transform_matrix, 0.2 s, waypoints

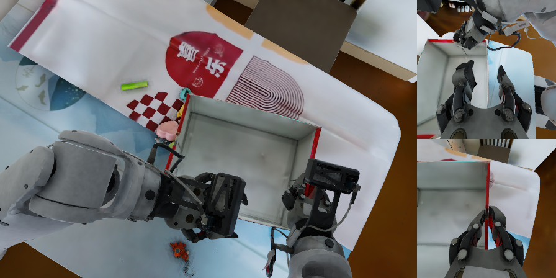R 525 -103 230, 75 23 -62, 27 -96 -3, 6. L 395 -9 297, 23 -84 -50, -97 -26 0, 46. Camera 395 42 754, 20 11 -97, 50 -87 0
right matrix: 0.603 0.268 0.751 0.525 0.141 -0.963 0.230 -0.103 0.785 -0.033 -0.619 0.230; gripper: 0.006
left matrix: 0.131 -0.965 0.226 0.395 -0.484 -0.261 -0.835 -0.009 0.865 0.000 -0.502 0.297; gripper: 0.046

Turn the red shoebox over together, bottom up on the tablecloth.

right matrix: 0.602 0.259 0.756 0.526 0.134 -0.965 0.224 -0.102 0.787 -0.033 -0.615 0.229; gripper: 0.000
left matrix: 0.131 -0.965 0.228 0.395 -0.484 -0.263 -0.835 -0.008 0.865 -0.001 -0.501 0.266; gripper: 0.039
